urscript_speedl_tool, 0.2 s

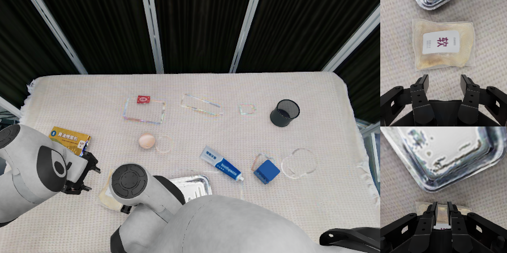R -176 767 105, -19 98 6, -31 0 -95, 17. L -324 770 151, 20 98 -8, -35 -1 -94, 51. Camera 857, 1 91 41, 100 -1 0

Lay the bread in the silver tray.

speedl(in_tool([-0.022, 0.002, 0.020, 0.00, 0.00, 0.00]), a=5) # right
rq_move(205) # right
speedl(in_tool([-0.009, -0.004, 0.009, 0.01, 0.04, 0.04]), a=5) # left
rq_move(102) # left
